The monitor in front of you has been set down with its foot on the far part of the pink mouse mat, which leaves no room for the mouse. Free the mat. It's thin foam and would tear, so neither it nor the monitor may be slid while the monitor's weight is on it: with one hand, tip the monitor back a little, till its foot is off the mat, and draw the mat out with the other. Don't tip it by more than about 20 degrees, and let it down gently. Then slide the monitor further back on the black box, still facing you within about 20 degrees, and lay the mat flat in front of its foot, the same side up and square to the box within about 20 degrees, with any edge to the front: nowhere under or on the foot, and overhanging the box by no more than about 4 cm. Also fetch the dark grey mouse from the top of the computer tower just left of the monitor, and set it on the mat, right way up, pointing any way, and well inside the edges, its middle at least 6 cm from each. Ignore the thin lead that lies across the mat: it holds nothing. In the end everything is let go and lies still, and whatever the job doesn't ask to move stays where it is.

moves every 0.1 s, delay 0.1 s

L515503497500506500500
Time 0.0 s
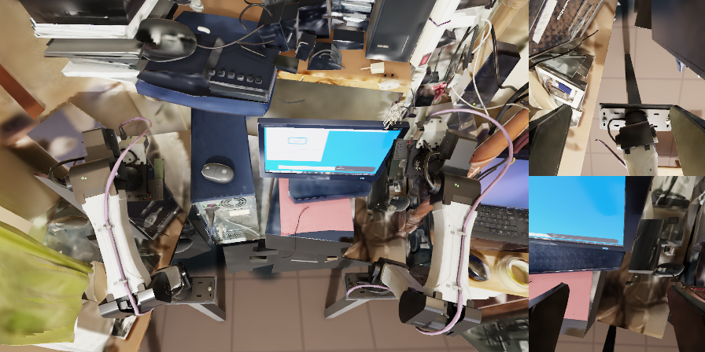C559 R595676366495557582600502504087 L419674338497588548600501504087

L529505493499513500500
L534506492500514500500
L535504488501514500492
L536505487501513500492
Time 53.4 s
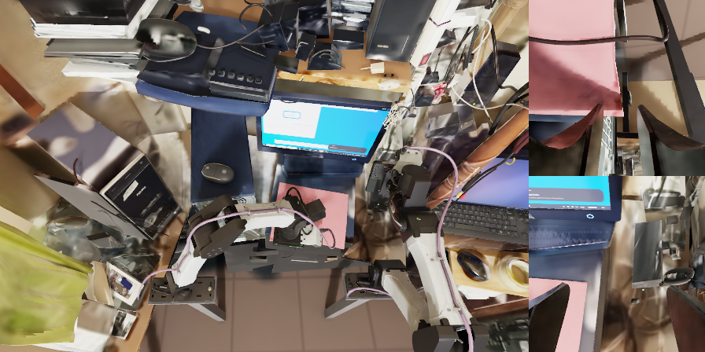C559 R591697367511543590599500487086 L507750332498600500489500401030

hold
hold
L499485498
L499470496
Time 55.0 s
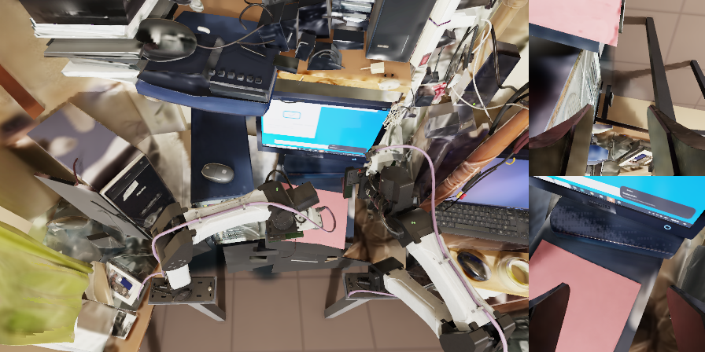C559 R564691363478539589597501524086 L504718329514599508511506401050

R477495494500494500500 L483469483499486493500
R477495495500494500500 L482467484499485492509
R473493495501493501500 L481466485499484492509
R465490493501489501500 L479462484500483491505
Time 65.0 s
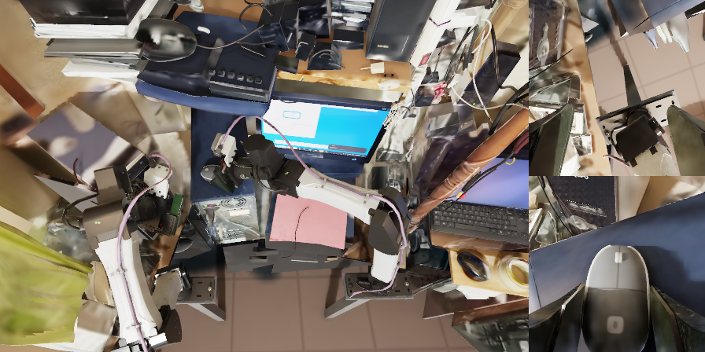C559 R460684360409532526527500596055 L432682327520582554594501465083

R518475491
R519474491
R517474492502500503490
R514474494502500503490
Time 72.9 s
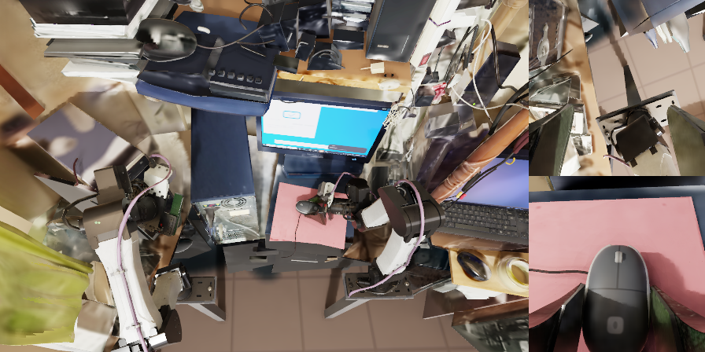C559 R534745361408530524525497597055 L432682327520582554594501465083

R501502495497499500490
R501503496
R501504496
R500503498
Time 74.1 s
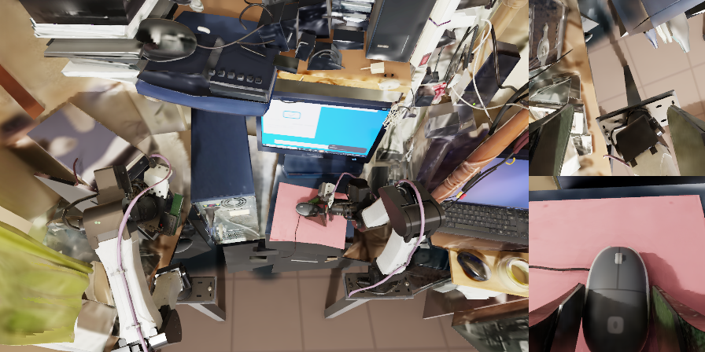C559 R534746359407530523524500597085 L432682327520582554594501465083

hold
hold
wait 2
R502483500
R504467499
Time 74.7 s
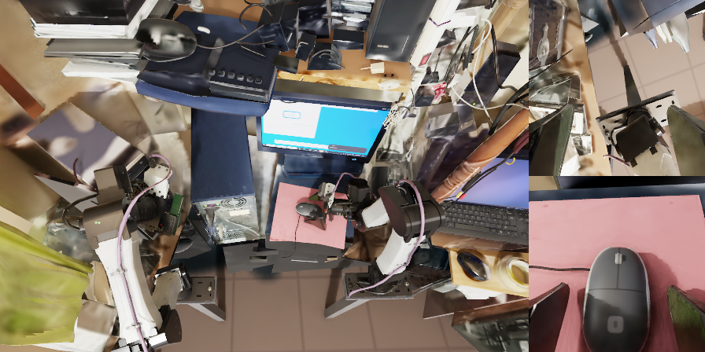C559 R534746359407531522524500597086 L432682327520582554594501465083

R511447501501500498500
R517436504501500496500
R524436503498500493500
R529444495493499491500
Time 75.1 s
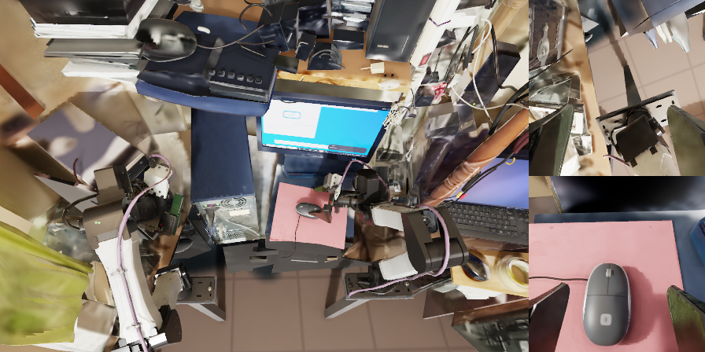C559 R538725363408530526525492596086 L432682327520582554594501465083

R522470486490498492500
R513491481489497495500
R504504479490497497500
R502501487495498499500
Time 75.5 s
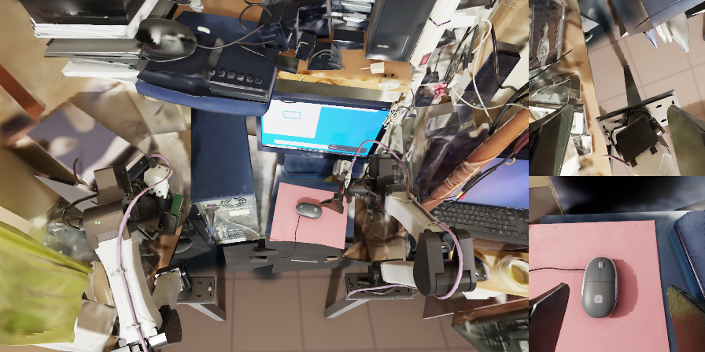C559 R544719361410538523524499597086 L432682327520582554594501465083

R501495495
R500493498
R500492500
R500491502
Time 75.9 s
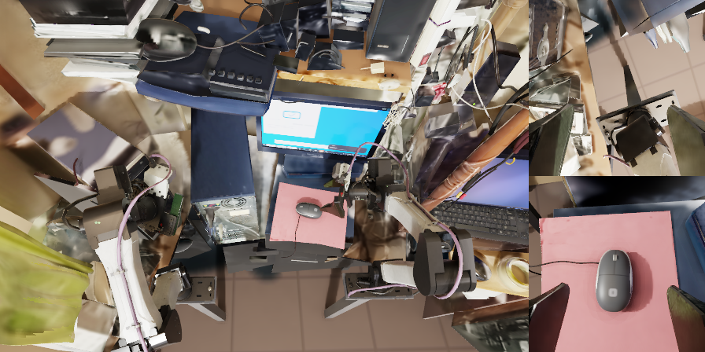C559 R544720359410539521523502597086 L432682327520582554594501465083

R500492503
R500494503
R500497502
hold
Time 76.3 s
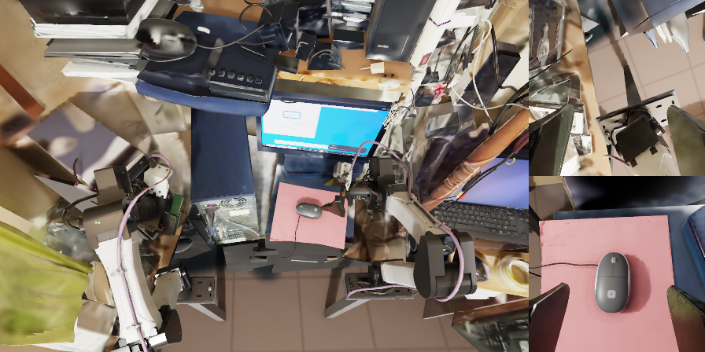C559 R544718359410538521523500597086 L432682327520582554594501465083

hold
hold
hold
hold
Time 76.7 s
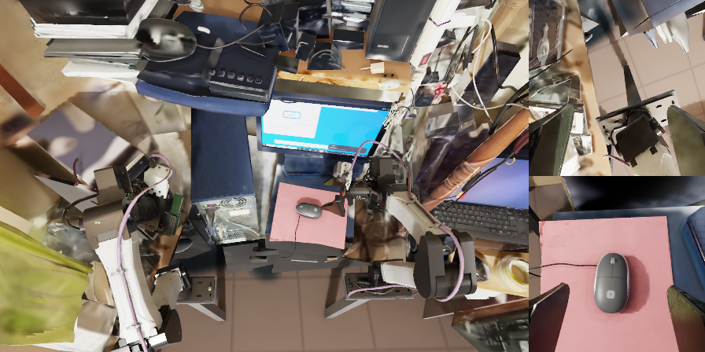C559 R544717359410538521523500597086 L432682327520582554594501465083

hold
hold
hold
hold
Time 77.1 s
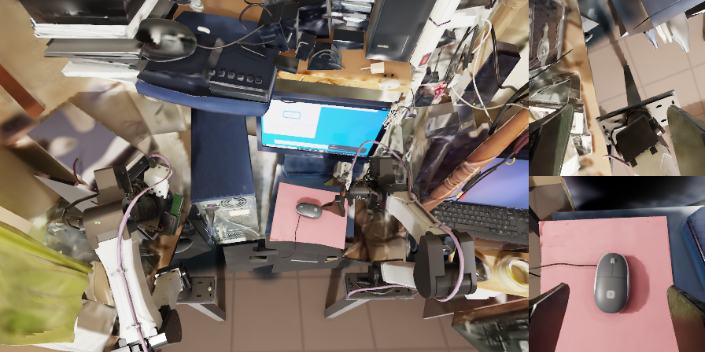C559 R544717359410538522523500597086 L432682327520582554594501465083

hold
hold
hold
hold
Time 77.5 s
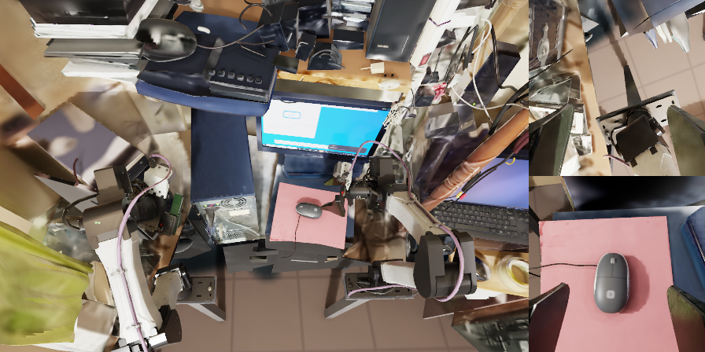C559 R544717359410538522523500597086 L432682327520582554594501465083

done
